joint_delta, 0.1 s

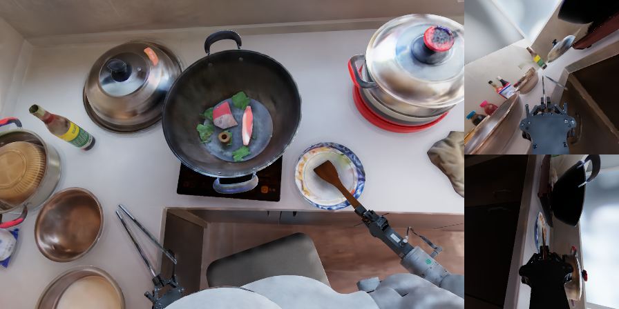R joints -77 4 36 -122 -78 -45 -31, 172 -302 58, 91 34 -24, 24 4 97, 7. L joints 65 11 13 -106 46 -21 60, 175 252 17, 96 27 7, 25 -74 -63, 7. Camera 138 -55 873, 33 1 -94, -31 -94 -12

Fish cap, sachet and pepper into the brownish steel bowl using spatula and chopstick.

R484496513481517494509493 L519504499471499508493493
